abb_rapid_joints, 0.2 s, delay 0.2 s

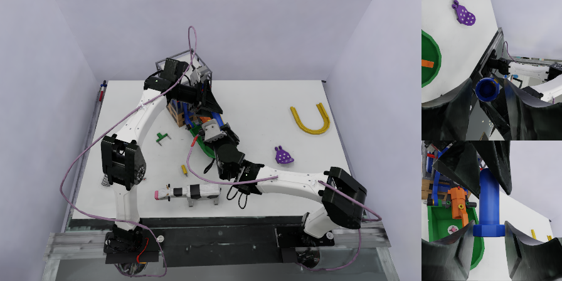R joints 62 91 55 31 54 -25, 320 -7 259, 99 14 -2, 14 -86 49, 38. L joints -21 115 113 -48 58 -28, 369 10 281, 2 -92 -40, -28 -39 88, 43. Camera -169 60 981, 52 -3 -86, -3 -100 2
T_ROB_R: MoveAbsJ [62.3,90.6,55.2,31.1,53.8,-25.2], vmax, fine, tool0;
T_ROB_R: g_MoveTo 37.8;
T_ROB_L: MoveAbsJ [-21.2,115.2,113.0,-48.0,58.4,-28.1], vmax, fine, tool0;
T_ROB_L: g_MoveTo 42.7;

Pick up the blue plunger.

T_ROB_R: MoveAbsJ [62.3,90.6,55.2,31.0,53.8,-25.2], vmax, fine, tool0;
T_ROB_R: g_MoveTo 0.0;
T_ROB_L: MoveAbsJ [-21.2,115.3,113.0,-47.9,58.5,-28.2], vmax, fine, tool0;
T_ROB_L: g_MoveTo 0.0;
